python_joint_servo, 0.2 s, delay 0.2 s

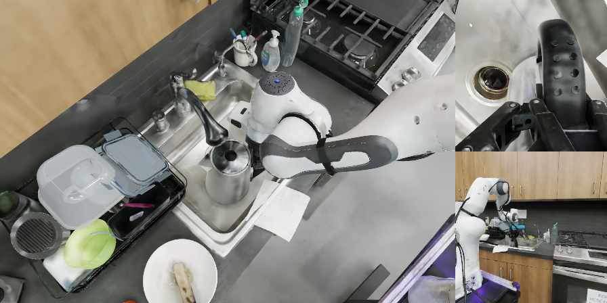R joints -5 25 17 -113 -6 139 -49, 610 126 176, 3 5 -100, -90 45 0, 37. Camera 371 430 977, 34 -29 -89, -64 -77 1
arm.servo_j([-0.087, 0.437, 0.291, -1.969, -0.106, 2.428, -0.860])
arm.gripper.move(0.037)

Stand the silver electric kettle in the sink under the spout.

arm.servo_j([-0.080, 0.435, 0.284, -1.972, -0.084, 2.429, -0.872])
arm.gripper.move(0.000)
